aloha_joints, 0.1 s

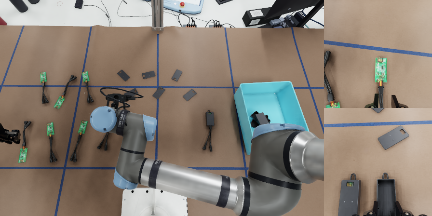R joints 17 -24 59 -77 87 79, 413 148 18, 24 2 -97, -2 -100 -3, 35. L joints -45 -75 -107 -116 -126 -237, 313 593 66, -14 6 -99, -8 99 7, 28. Camera 193 -21 796, 34 -1 -94, -1 -100 1
[-0.792, -1.306, -1.873, -2.023, -2.200, -4.133, 0.32, 0.303, -0.425, 1.026, -1.339, 1.514, 1.375, 0.40]

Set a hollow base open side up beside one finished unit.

[-0.760, -1.326, -1.817, -2.080, -2.185, -4.166, 0.32, 0.303, -0.424, 1.025, -1.342, 1.514, 1.375, 0.54]
